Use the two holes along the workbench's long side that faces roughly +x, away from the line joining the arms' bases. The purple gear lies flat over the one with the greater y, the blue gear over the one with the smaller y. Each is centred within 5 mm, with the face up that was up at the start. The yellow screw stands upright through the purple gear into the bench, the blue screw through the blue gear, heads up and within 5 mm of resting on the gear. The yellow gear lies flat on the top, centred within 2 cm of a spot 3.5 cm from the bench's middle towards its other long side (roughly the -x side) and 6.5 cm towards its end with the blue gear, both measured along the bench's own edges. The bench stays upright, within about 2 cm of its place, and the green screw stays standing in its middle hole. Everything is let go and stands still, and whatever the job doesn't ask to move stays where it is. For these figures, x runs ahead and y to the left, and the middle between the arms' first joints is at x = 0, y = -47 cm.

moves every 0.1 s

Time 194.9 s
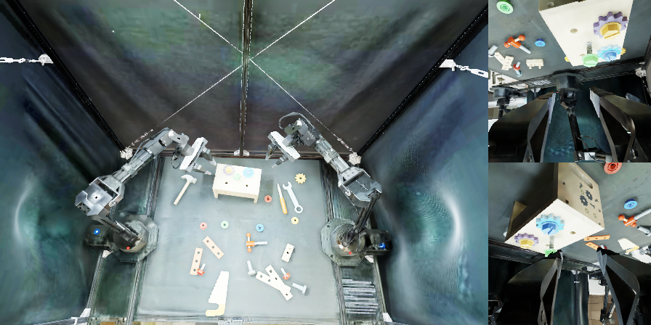C565 R534762372458586470561502421035 L475752362564573475538498593036

R537546513517501485500
R547552512520498482500
R555554511522494479500
R561553509522490478500
R562548506522485478500
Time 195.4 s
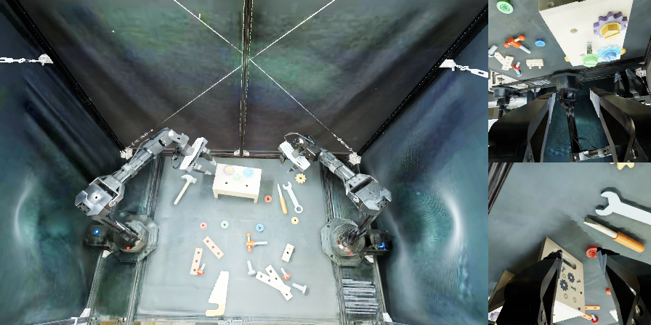C565 R553784376482598492566506425035 L475752362564573475538498593036

R560542504521481479500
R556535502519479481500
R549530499516479483500
R539522498514480486500
R529516497510483489500
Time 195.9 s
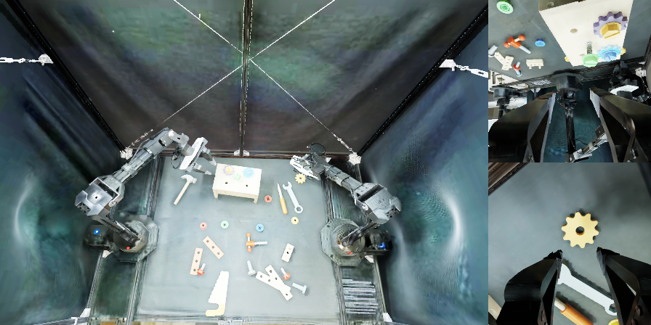C565 R577800376507598517585503448035 L475752362564573475538498593036

R518510498507488493500
R508504500504493496500
R503501501502496498500
R501500501501498498500
hold
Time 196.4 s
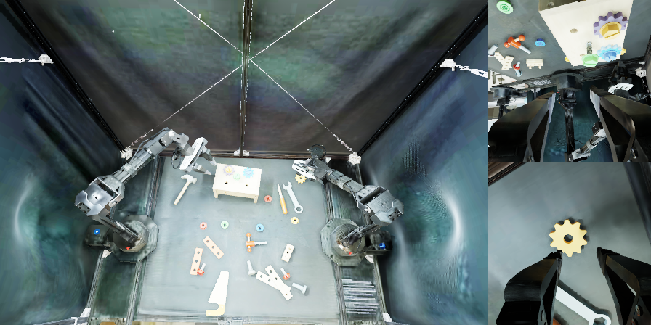C565 R581803375510597522590500456035 L475752362564573475538498593036

hold
hold
hold
hold
hold
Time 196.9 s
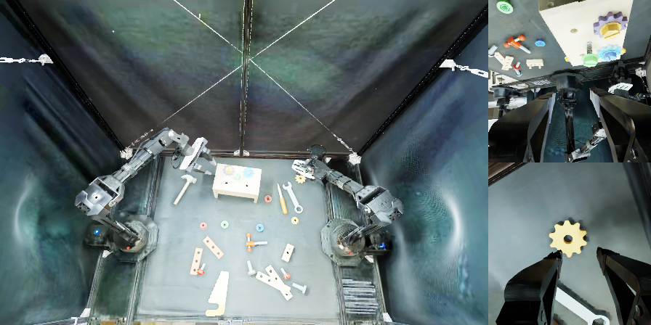C565 R581803376511597523590500457035 L475752362564573475538498593036

hold
hold
R494508505500498500525
R489515510500496500525
R490512509500497500514
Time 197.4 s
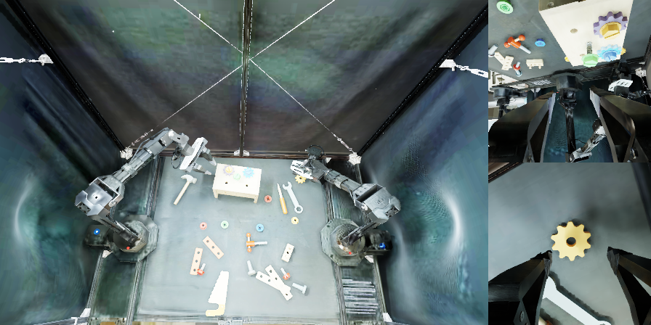C565 R580806376512597523591499459058 L475752362564573475538498593036

R494511507
R497513504
R498512502
R500511500
R501512499
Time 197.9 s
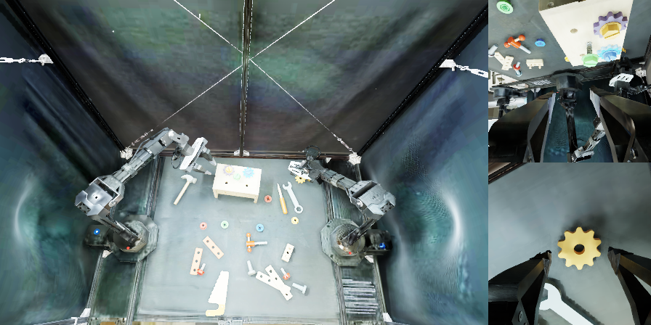C565 R579810378511596524592500460059 L475752362564573475538498593036

R501509499
R501508498
R501507499
R502506499
R501506499
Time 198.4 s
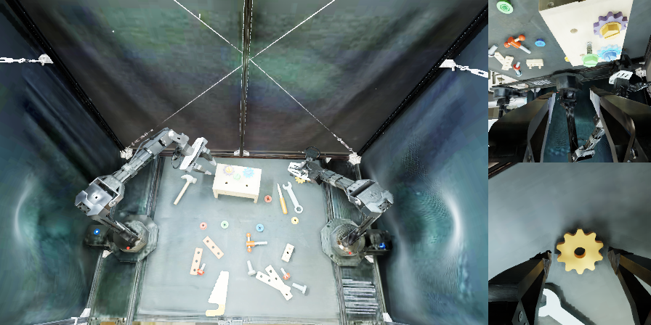C565 R579813378511596524592500460059 L475752362564573475538498593036

R501506500
R501507499
R501506499
R501506498
R501505499
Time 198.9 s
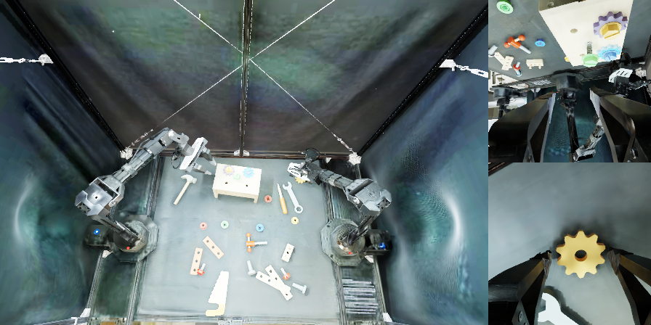C565 R579815378511596524592500460059 L475752362564573475538498593036

R501504498
R501503498
R502503498
R502504498
R502504498
R502503497
R502504497
R502504498
R502503498
R502503497498501499481
R502504497498501499481
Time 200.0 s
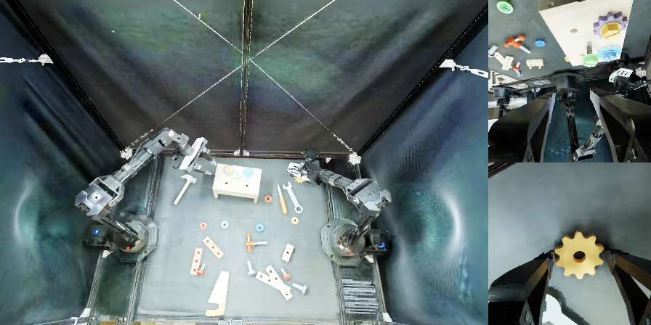C565 R579815379511596525592500460051 L475752362564573475538498593036

R501504498498501499489
R502503498498501500490
R502503498499500500490
R502504498499501500490
R500487497
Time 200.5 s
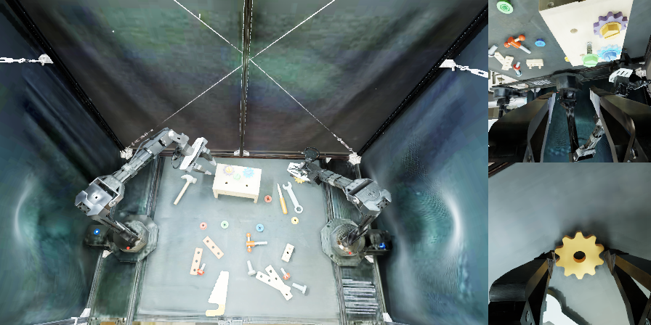C565 R579815378511596524591500460051 L475752362564573475538498593036

R499471497
R480460492500497500490
R460455490501495501490
R448456485501492501490
R446456484501492501490
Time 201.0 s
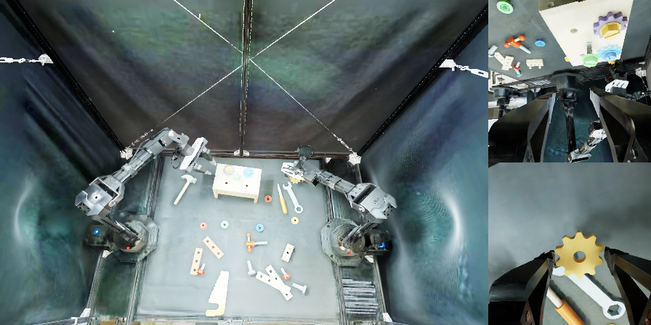C565 R568801372512597522594497466051 L475752362564573475538498593036

R446456484502493502490
R447455484502494502490
R447455484502493502490
R447456484501493501490
R447458483501493501490
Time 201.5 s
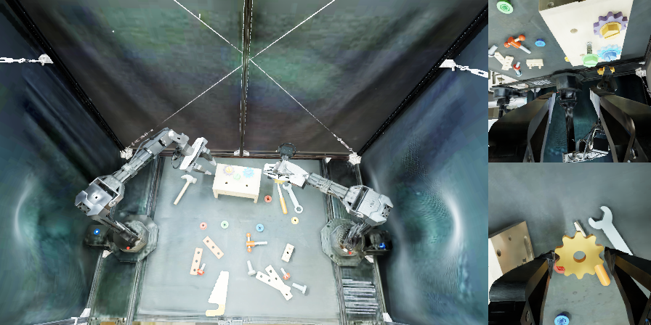C565 R545783364509596525597497477051 L475752362564573475538498593036

R447458483501493501490
R447461483501488501490
R447462483501484501490
R451477484501482501490
R456490485501482501490
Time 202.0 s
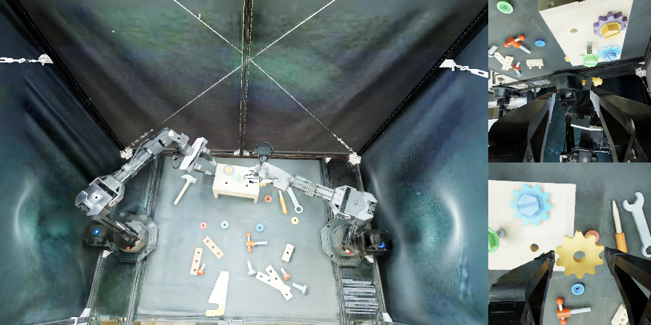C565 R525771357505596527600497495051 L475752362564573475538498593036

R464498489501485501490
R476506494501490501490
R486511498501495501490
R493512502
R497512502500498501490
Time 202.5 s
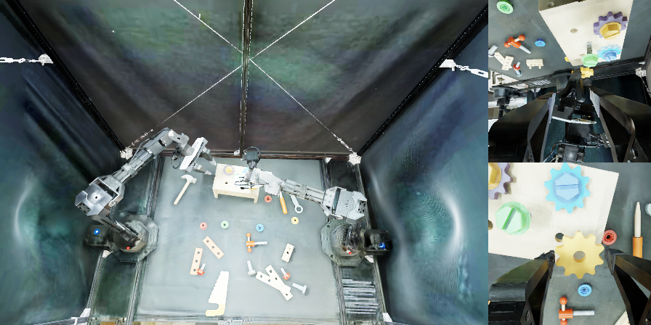C565 R516776354501596528600497509051 L475752362564573475538498593036

R498511500
R499509501
R499507500
R499506500
R498504500500499500490
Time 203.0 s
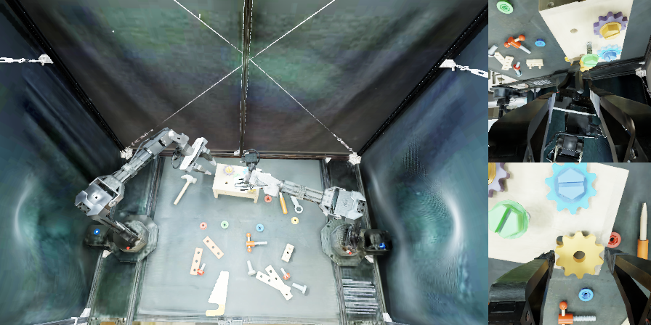C565 R515780354500596528599497510051 L475752362564573475538498593036

R499505500
R499504500
R499502500
hold
hold
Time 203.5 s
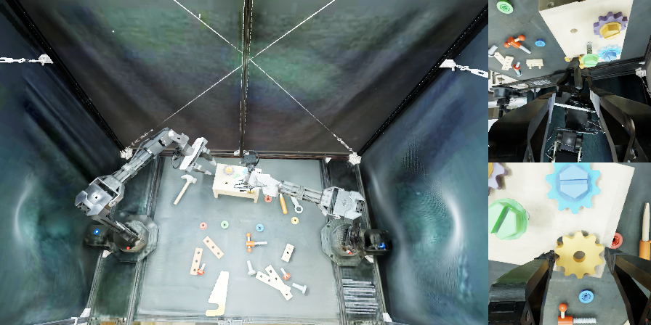C565 R515782354500596527599496511051 L475752362564573475538498593036

hold
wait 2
R500499501501500501514
R500499501501500501510
R499497500500500501507
R499496500
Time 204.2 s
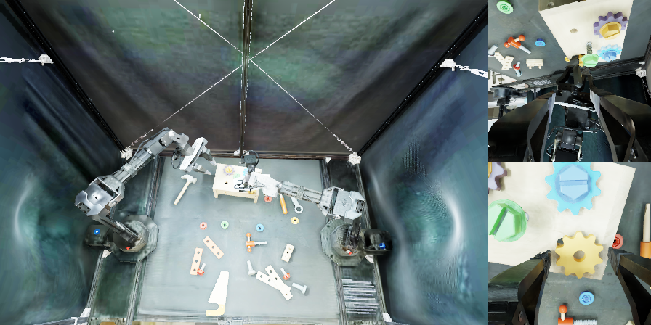C565 R515782354500596528599497511059 L475752362564573475538498593036

R500496500
R499496500
R500483500
R500470500
R498452501
R497440501
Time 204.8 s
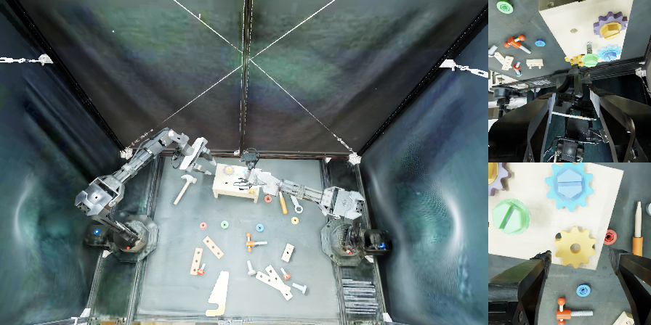C565 R516777354502596527599495510059 L475752362564573475538498593035

R498453501501499503500
R498471501501499503500
R498485501
R498488501
R499490501
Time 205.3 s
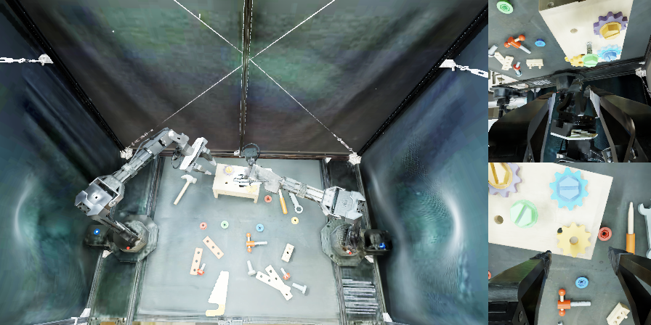C565 R515768354502596527599495511059 L475752362564573475538498593035

R499490501
R498490501
R498489501
R499490501
R498489501
R499490501
R498490501
R498490501
R498490501
R499490501
R498490501
R499490501
R499491501
R499491501
R499491501
R500492501
R499492501
R500492501
R500492501
R500492501
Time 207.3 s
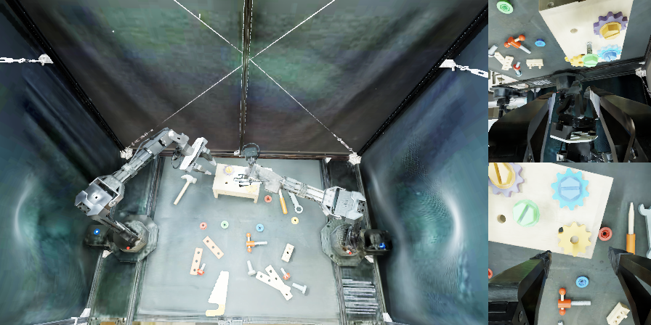C565 R515767354501596527599496511059 L475752362564573475538498593035

R500494501
R500497501
hold
hold
hold
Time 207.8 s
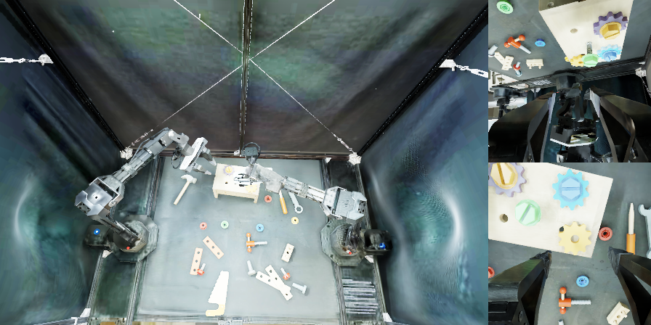C565 R515766354500596527599497511059 L475752362564573475538498593035

hold
hold
hold
hold
hold
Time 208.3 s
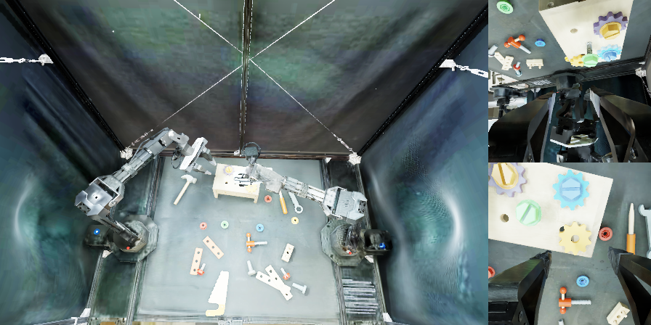C565 R515766354500596527599497512059 L475752362564573475538498593035

hold
hold
hold
hold
hold
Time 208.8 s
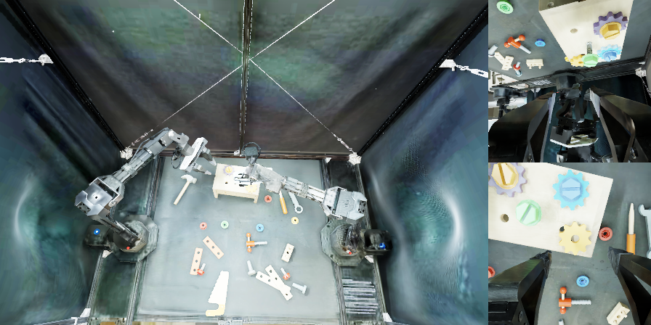C565 R515765354500596527599497512059 L475752362564573475538498593035

done
